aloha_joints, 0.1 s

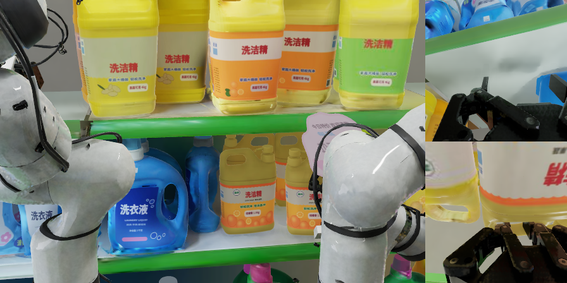R joints 83 -59 -133 -159 110 95 138, 471 -294 205, 91 9 40, -8 100 -5, 26. L joints 1 -53 30 -152 15 127 20, 351 452 385, 45 0 -89, 4 100 2, 87. Camera -826 -28 638, 96 2 -28, 2 -100 0
[0.025, -0.929, 0.525, -2.646, 0.263, 2.215, 0.345, 0.99, 1.440, -1.023, -2.323, -2.774, 1.918, 1.659, 2.417, 0.30]

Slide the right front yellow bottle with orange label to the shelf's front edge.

[0.025, -0.929, 0.525, -2.646, 0.263, 2.215, 0.345, 0.99, 1.436, -1.024, -2.330, -2.771, 1.920, 1.660, 2.419, 0.25]
